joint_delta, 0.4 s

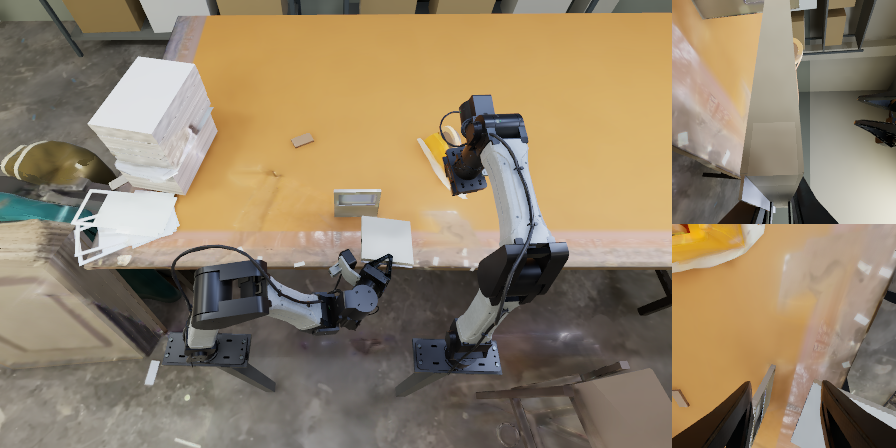R joints 4 99 108 -85 0 82, 352 -286 244, 24 1 -97, -95 -20 -24, 45. L joints -81 113 51 48 -48 -97, 199 -133 129, 84 -52 -16, 10 -14 98, 14. Camera -166 -25 950, 49 2 -87, 3 -100 -1

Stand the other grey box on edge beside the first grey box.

R500500500500500500501 L537282470095598365497
